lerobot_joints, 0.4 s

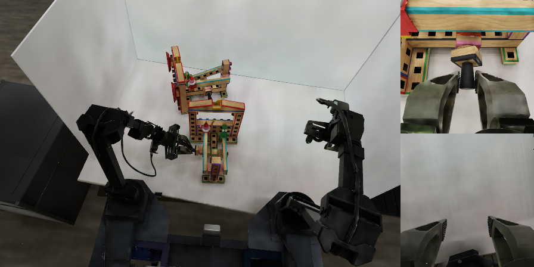R joints -21 -32 42 2 68 -2, 220 -359 253, 18 -6 -98, -33 -94 -1, 55. L joints -9 9 55 -75 47 -37, 239 98 98, 2 -71 -71, -100 -3 1, 18. Camera -197 31 996, 50 3 -87, 7 -100 1
{"right_j1.pos": -20.9, "right_j2.pos": -32.0, "right_j3.pos": 41.8, "right_j4.pos": 1.8, "right_j5.pos": 68.2, "right_j6.pos": -2.4, "right_grip.pos": 81, "left_j1.pos": -9.3, "left_j2.pos": 9.4, "left_j3.pos": 54.7, "left_j4.pos": -75.4, "left_j5.pos": 46.8, "left_j6.pos": -37.2, "left_grip.pos": 26}

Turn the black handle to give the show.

{"right_j1.pos": -20.9, "right_j2.pos": -32.0, "right_j3.pos": 41.8, "right_j4.pos": 1.8, "right_j5.pos": 68.2, "right_j6.pos": -2.4, "right_grip.pos": 82, "left_j1.pos": -9.3, "left_j2.pos": 10.5, "left_j3.pos": 53.6, "left_j4.pos": -74.9, "left_j5.pos": 46.8, "left_j6.pos": -38.6, "left_grip.pos": 0}
